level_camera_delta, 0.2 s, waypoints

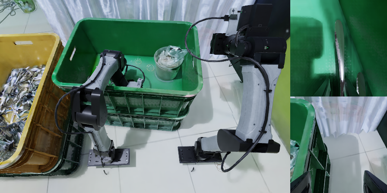R 273 419 459, 4 62 78, 100 0 -5, 59. L -80 684 361, 38 86 -34, -39 -18 -90, 17. Camera 941, -2 87 48, 100 2 0

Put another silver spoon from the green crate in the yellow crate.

R500500500500499501501 L498511494494501504483
